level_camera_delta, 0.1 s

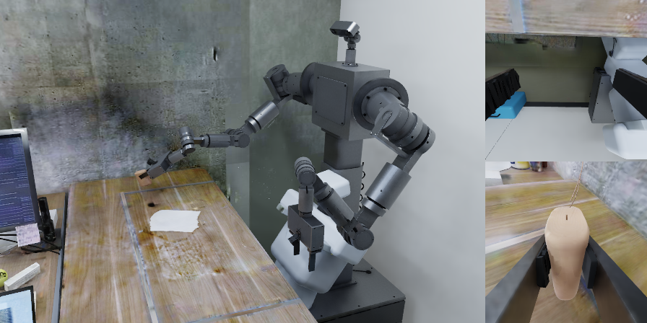R -495 791 1972, -82 53 21, 17 -13 98, 22. L 205 797 1230, 2 100 0, -35 0 93, 96. Camera 893, 0 34 94, 100 0 0

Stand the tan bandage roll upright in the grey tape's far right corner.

R474503500496491519490
